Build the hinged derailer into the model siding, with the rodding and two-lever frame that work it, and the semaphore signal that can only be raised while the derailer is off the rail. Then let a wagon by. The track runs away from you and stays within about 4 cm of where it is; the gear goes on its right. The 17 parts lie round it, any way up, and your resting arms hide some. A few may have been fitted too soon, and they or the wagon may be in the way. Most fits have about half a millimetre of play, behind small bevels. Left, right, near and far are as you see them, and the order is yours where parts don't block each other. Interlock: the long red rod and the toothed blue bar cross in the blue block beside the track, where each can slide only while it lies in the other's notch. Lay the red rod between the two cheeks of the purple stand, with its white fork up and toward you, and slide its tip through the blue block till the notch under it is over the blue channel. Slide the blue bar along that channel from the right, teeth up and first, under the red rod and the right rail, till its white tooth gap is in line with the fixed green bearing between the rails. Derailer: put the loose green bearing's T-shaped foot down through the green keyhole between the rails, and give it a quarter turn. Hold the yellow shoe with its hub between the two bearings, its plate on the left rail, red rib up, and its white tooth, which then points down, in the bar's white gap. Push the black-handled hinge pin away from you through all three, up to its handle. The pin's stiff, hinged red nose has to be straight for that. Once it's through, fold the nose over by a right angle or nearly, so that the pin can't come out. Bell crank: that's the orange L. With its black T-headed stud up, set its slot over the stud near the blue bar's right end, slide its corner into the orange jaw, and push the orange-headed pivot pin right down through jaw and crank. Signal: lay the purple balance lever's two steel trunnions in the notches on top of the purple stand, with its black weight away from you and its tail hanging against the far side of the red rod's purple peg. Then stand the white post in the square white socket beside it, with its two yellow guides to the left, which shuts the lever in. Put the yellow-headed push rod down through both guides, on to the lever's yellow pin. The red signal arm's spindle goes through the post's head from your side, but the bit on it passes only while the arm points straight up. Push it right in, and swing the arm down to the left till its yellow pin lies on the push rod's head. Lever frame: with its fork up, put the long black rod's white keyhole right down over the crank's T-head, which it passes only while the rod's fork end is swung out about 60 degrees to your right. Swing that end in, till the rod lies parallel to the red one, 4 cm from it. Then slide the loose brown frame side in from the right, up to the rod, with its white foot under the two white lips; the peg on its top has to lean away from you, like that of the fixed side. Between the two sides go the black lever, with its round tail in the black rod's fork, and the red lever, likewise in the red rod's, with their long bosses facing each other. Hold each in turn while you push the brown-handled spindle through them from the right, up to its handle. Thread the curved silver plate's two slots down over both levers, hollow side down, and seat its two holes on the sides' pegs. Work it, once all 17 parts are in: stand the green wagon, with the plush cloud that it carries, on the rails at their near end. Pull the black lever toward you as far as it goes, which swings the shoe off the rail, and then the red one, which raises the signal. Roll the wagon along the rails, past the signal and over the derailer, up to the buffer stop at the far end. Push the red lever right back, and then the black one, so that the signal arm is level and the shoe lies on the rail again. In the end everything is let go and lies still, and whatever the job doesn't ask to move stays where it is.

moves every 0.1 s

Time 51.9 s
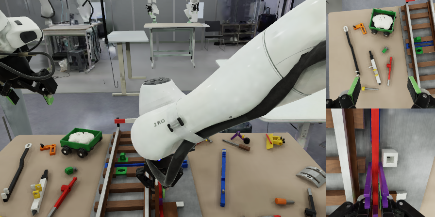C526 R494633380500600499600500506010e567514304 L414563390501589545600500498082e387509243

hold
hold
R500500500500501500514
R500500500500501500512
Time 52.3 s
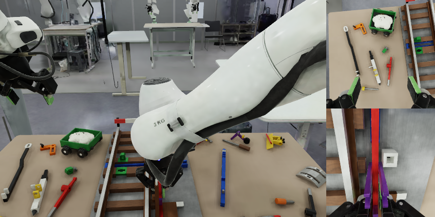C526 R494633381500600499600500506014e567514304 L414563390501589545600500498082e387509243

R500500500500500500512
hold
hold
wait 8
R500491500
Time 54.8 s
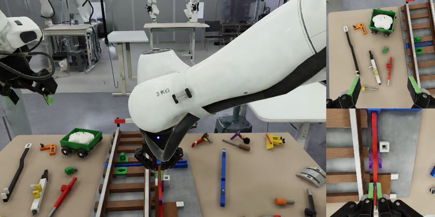C526 R494613378500600501600500504001e573509296 L414563390501589545600500498082e387509243

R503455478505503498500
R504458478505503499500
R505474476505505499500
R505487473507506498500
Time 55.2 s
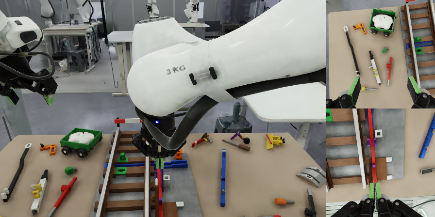C526 R495597369502600509600499498000e581506285 L414563390501589545600500498082e387509243

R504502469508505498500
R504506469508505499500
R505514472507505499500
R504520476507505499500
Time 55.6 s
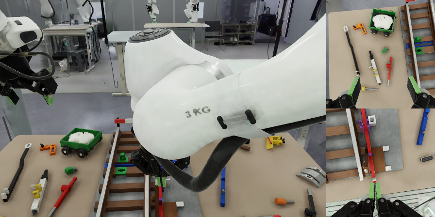C526 R496601356504598518599498490000e587505276 L414563390501589545600500498082e387509243

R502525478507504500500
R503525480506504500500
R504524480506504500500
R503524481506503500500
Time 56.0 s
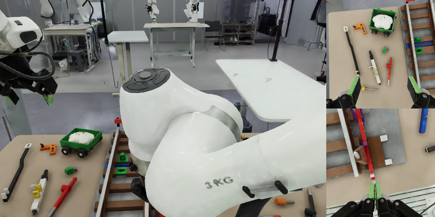C526 R497612347506596526599498485000e588505272 L414563390501589545600500498082e387509243

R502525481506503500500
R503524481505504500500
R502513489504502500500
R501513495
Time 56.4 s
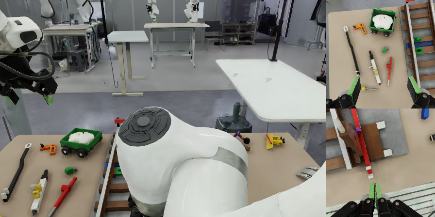C526 R498620341506595531598499481000e587505271 L414563390501589545600500498082e387509243

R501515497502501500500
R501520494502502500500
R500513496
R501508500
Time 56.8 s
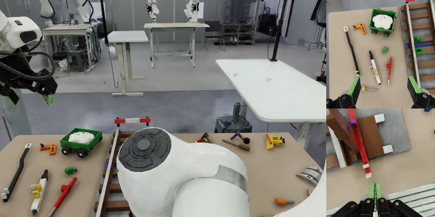C526 R498626339507594532598500480000e585505272 L414563390501589545600500498082e387509243

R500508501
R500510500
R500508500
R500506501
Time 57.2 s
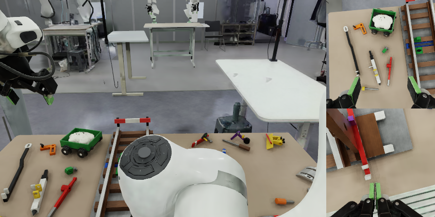C526 R498629339507594532598500480000e584505274 L414563390501589545600500498082e387509243

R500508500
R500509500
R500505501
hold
